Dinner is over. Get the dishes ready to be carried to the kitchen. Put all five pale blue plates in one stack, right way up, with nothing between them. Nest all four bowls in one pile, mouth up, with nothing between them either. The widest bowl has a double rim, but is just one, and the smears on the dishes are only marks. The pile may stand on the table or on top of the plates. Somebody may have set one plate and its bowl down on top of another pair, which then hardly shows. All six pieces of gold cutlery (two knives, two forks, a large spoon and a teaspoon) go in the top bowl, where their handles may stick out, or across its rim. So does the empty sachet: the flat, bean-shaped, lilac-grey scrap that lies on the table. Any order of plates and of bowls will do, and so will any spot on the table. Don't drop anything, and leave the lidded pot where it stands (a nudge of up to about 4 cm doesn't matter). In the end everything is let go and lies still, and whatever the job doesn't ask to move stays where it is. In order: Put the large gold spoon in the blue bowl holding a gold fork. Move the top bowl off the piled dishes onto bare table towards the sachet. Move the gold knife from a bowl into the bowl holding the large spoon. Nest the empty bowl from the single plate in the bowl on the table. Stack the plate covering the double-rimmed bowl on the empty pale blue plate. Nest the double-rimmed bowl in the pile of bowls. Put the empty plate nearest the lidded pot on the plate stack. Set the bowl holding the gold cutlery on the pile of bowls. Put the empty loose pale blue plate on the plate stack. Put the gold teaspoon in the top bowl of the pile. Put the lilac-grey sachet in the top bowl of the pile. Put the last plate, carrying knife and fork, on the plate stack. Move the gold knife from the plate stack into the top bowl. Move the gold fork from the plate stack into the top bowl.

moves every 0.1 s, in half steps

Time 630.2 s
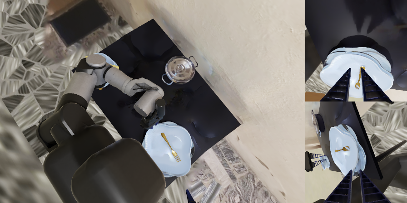C575 R542743204486566574512575435018e497688129 L504749278503598479578511562024e444684328

L546510449503508500500
L547510451503510500500
L547510451503508500500
L547510451503508500500
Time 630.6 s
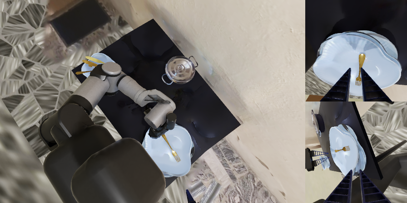C575 R542743204486566574512575435018e497688129 L513751267502598481581510557024e458687321

L541512456504508502500
L535512465503506500500
L528510471503506500500
L518506484e526488490
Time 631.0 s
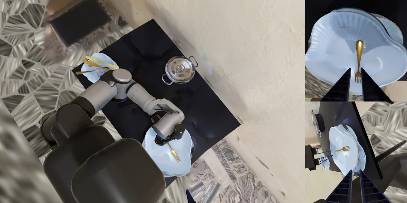C575 R542743204486566574512575435018e497688129 L520753260501598482584509554024e467688315

L515504486e521488494
L516508488
L515508484500502500500
L512506489
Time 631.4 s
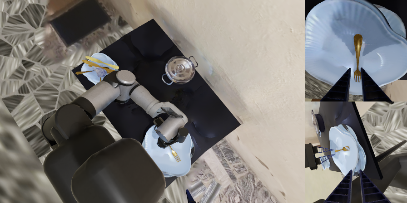C575 R542743204486566574512575435018e497688129 L522754257500598483584509553024e471687313

L512504489501502499500
L512504489501504499500
L512504489
L510504490
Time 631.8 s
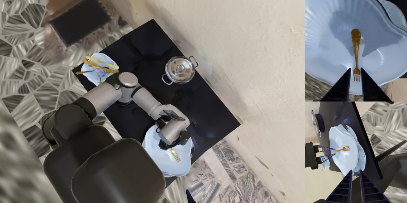C575 R542743204486566574512575435018e497688129 L524755255500599483585509551024e473687311

L507504493
L503502497
hold
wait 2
L501506499503500497500
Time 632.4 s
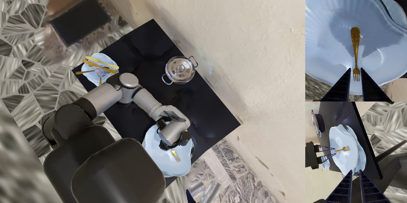C575 R542743204486566574512575435018e497688129 L525756255501599484585508552024e473687311

L501512499504500496500
L497512494502502496500
L497512494502500496500
L497514497503500494500
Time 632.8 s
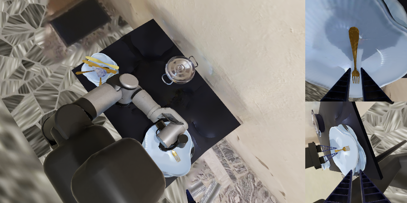C575 R542743204486566574512575435018e497688129 L525758254504599486586503551024e472688310

L497512497503500494500
L496512498
L499514499503500497500
L499510501
